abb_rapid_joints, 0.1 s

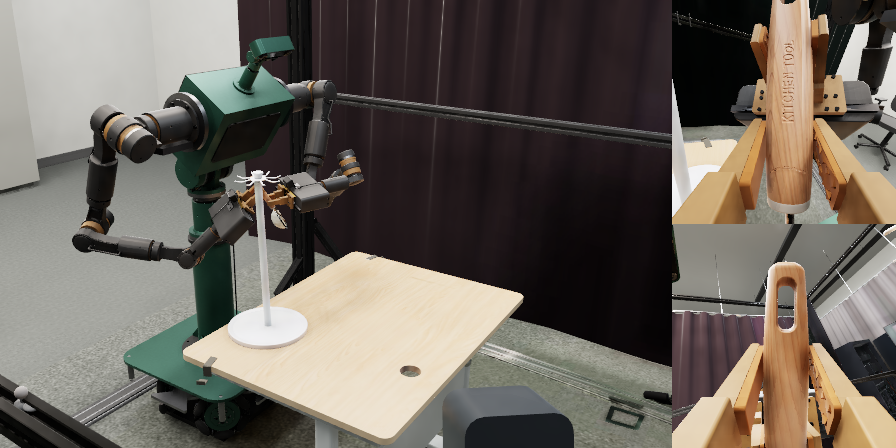R joints 101 -92 60 102 -24 52 -142, 264 -195 339, 55 46 70, 81 -52 -29, 22. L joints -134 -120 133 -96 -62 79 43, 272 -161 302, -40 -91 -5, -90 39 22, 22. Camera 1381 -1476 857, -53 78 -34, 83 56 0
T_ROB_R: MoveAbsJ [101.2,-92.4,60.4,102.0,-23.6,52.2,-141.8], vmax, fine, tool0;
T_ROB_R: g_MoveTo 21.9;
T_ROB_L: MoveAbsJ [-133.9,-119.5,132.7,-96.2,-62.5,78.5,42.9], vmax, fine, tool0;
T_ROB_L: g_MoveTo 21.6;

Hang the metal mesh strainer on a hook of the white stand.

T_ROB_R: g_MoveTo 0.0;
T_ROB_L: g_MoveTo 50.0;
